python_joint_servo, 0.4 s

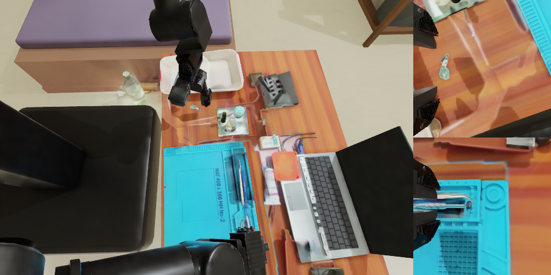R joints -27 -11 23 -38 -114 -2 -47, 452 -258 39, 17 1 -99, -98 -4 -17, 17. L joints -62 33 -127 -82 16 32 -23, 303 230 49, 0 1 -100, -94 33 1, 57. Camera 335 -202 714, 1 39 -92, 100 -3 0
right.servo_j([-0.474, -0.187, 0.393, -0.665, -1.989, -0.041, -0.818])
right.gripper.move(0.017)
left.servo_j([-1.084, 0.573, -2.211, -1.426, 0.285, 0.551, -0.399])
left.gripper.move(0.057)

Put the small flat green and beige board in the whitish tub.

right.servo_j([-0.211, -0.317, 0.378, -1.181, -1.962, -0.089, -0.993])
right.gripper.move(0.018)
left.servo_j([-0.990, 0.494, -2.197, -1.224, 0.285, 0.447, -0.383])
left.gripper.move(0.058)
